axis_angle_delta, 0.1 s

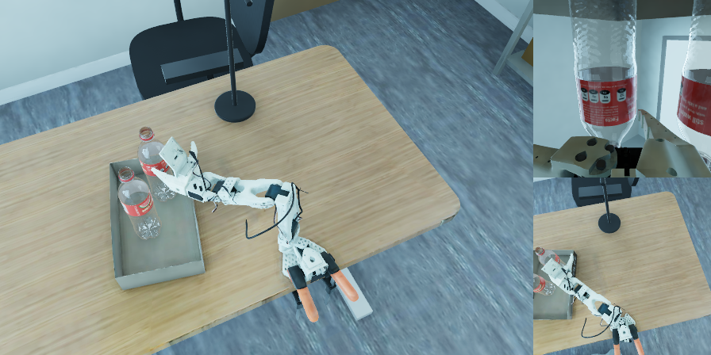R 270 217 165, 77 64 -2, -64 77 1, 99. Camera -386 282 1008, 51 -25 -82, -45 -89 0

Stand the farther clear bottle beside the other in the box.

position: -1.1 -0.7 1.0; rotation: 0.66 -0.75 0.05 0.9; gripper: 9.9
